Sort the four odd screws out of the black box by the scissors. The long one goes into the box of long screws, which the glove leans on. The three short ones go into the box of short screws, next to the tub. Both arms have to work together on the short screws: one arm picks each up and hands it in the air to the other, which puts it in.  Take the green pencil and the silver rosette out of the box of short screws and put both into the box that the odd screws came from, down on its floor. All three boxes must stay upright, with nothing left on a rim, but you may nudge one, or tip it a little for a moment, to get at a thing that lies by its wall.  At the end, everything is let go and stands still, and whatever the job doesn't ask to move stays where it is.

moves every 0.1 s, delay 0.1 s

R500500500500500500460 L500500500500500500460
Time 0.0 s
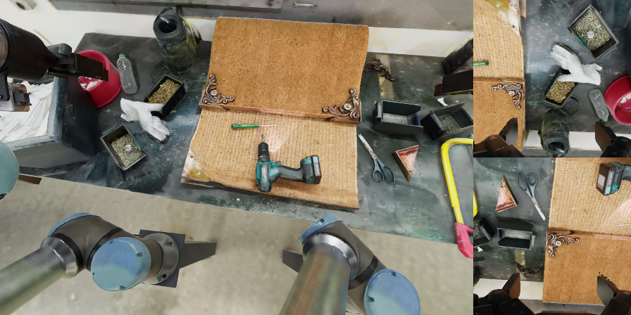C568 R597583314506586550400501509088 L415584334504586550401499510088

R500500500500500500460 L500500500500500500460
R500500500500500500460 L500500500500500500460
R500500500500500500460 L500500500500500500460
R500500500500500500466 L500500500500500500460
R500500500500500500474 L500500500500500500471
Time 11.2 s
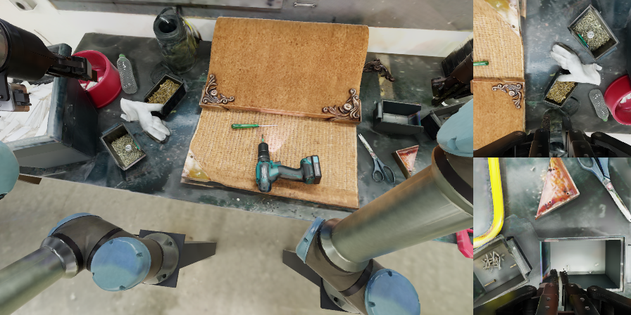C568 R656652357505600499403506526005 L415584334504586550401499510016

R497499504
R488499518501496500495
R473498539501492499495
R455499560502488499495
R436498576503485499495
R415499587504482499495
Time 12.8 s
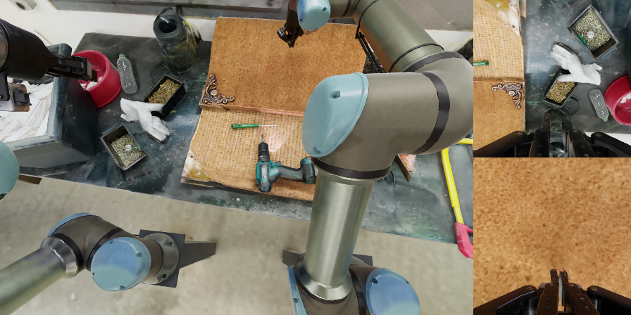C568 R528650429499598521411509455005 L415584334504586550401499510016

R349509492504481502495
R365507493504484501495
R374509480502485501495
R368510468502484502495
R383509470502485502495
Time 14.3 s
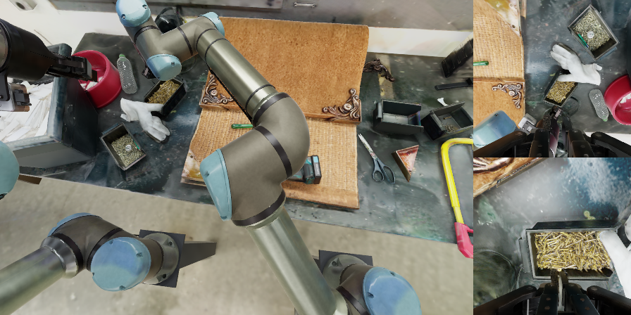C568 R417656401481594527441511420005 L415584334504586550401499510016

R501502500
R501504500
R501503500
hold
hold
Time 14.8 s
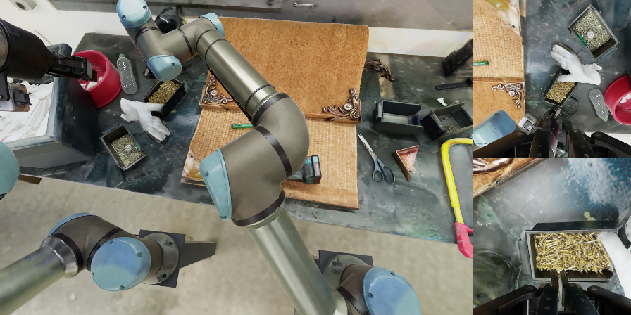C568 R417656401481595526441511420005 L415584334504586550401499510016

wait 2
R498524500
R496569498
R496588495
R497559494
R498518497
hold
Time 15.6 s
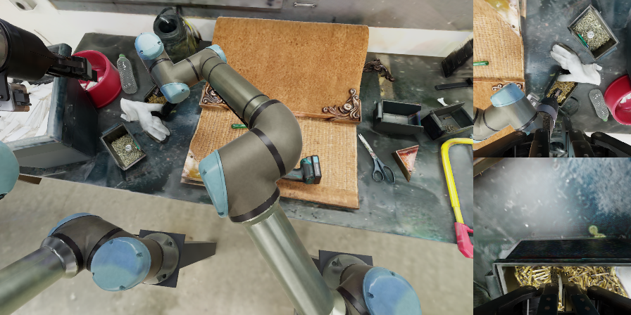C568 R416679400481595526441511420005 L415584334504586550401499510016

hold
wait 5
R500500500500500500514
R500500500500500500510
R500500500500500500510
hold
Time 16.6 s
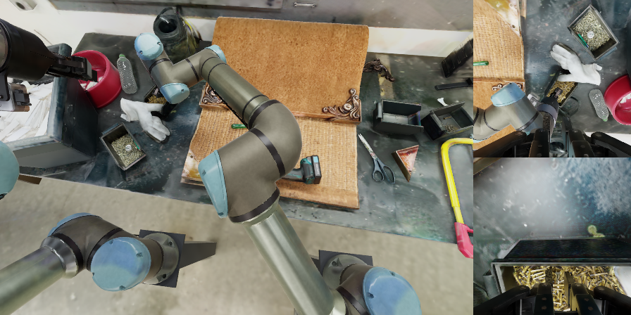C568 R416679400481595526441511420014 L415584334504586550401499510016

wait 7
R500496500
R500492500
R500476500
R500460500
R500444501
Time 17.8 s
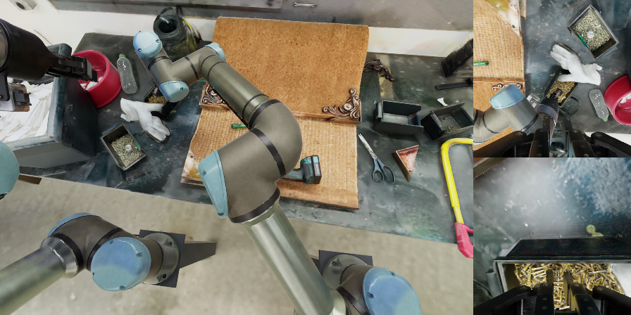C568 R416674400481595526441510420014 L415584334504586550401499510016

R500440500
R499445501
R500453500
R500473500
R500486500
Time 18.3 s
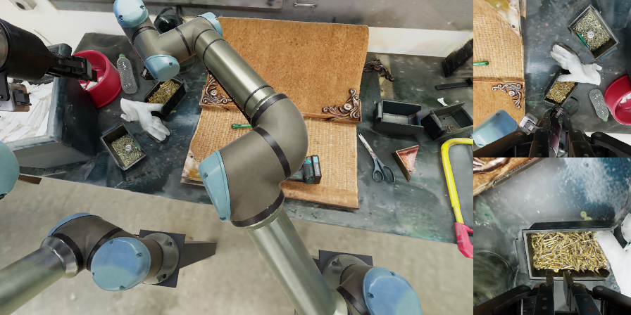C568 R416653400481595526441510420014 L415584334504586550401499510016

R500496500
R500496500
hold
R500496501
R500497500
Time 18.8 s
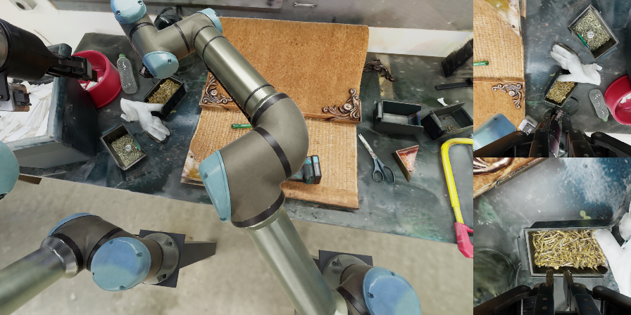C568 R416652400481595526441511420014 L415584334504586550401499510016

hold
hold
hold
hold
R508500505499501500500
R532500519499504499500
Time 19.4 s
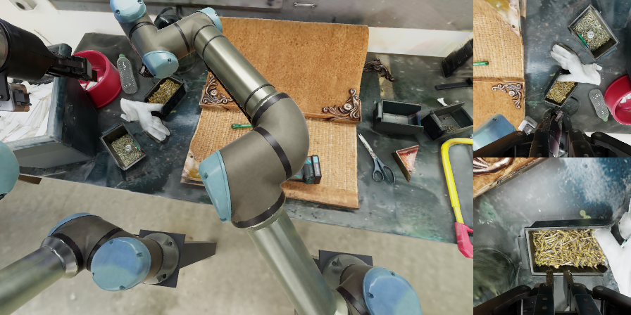C568 R416652400481595526441511420014 L415584334504586550401499510016

R569500539498508498500
R609500555497512497500
R645500561496515496500
R603500539497510497500
R621500535497512497500
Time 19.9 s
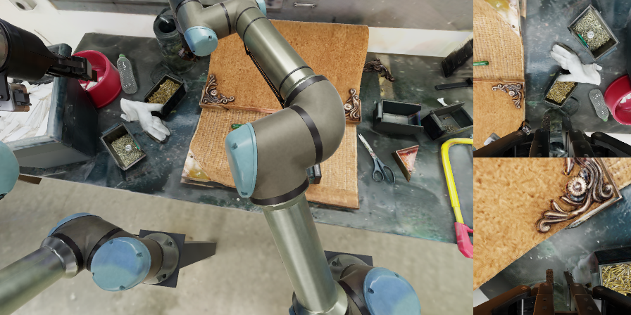C568 R463652421490596524429510431014 L415584334504586550401499510016

R651501531496515497500
R636502526496514497500
R643501513495514498500
R667503498494517498500
R650504496494515498500
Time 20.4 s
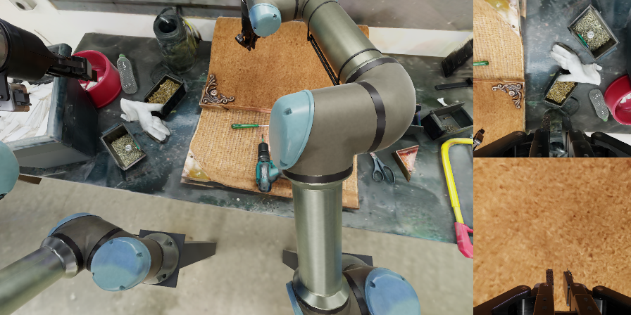C568 R527653429498598518415508447014 L415584334504586550401499510016

R644503479495515499500
R657505460494517499500
R640505462495516500500
R625503451495515500500
R627506435494516501500
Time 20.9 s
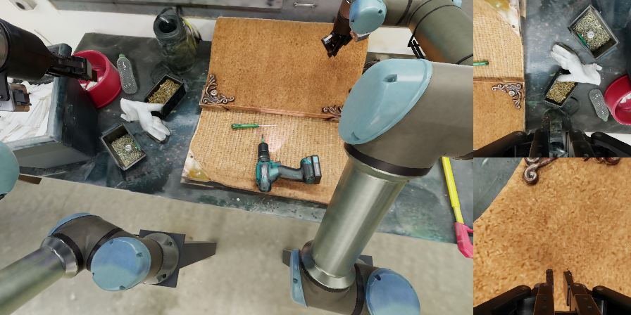C568 R585654416503599511406506467014 L415584334504586550401499510016

R612506441495514501500
R592505437495513501500
R587506429495514502500
R605508405494517502500
R577507419496514502500
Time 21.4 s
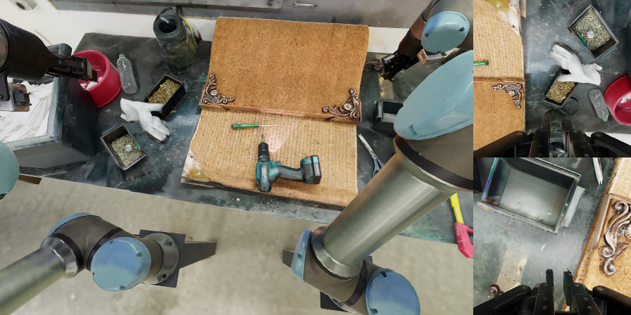C568 R637657381502600501400502492014 L415584334504586550401499510016

R553506437497510502500
R531504460498507502500
R513502482
R503501496
R500501500
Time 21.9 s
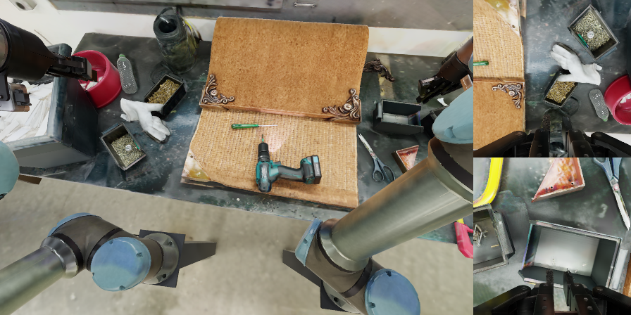C568 R651658364500600498400500502014 L415584334504586550401499510016

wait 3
L504503502500500499500
L514512507498499495500
L529526515496499490500
L542540521494498484500
L551550522493497480500
L557557520491496477500
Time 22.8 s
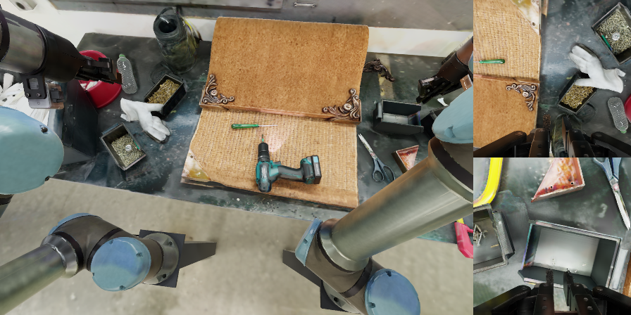C568 R651658364500600498400500502014 L429596341518587545402517508016

L560561515489497476500
L559563509487497475500
L556561501486497475500
L550556493485497475500
L543548487485498477500
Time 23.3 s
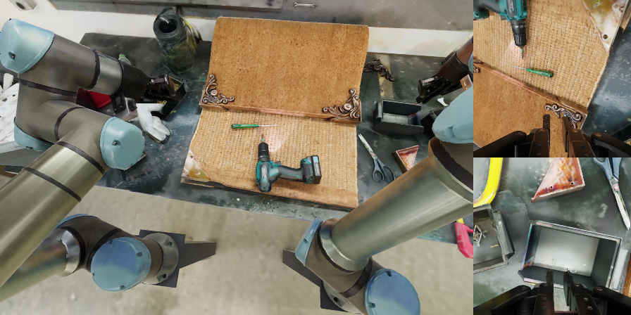C568 R651658364500600498400500502014 L455623344550581530415553496016

L534540483486498480500
L527531482488499484500
L519523484491499488500
L511513489494500493500
L504506495497499497500
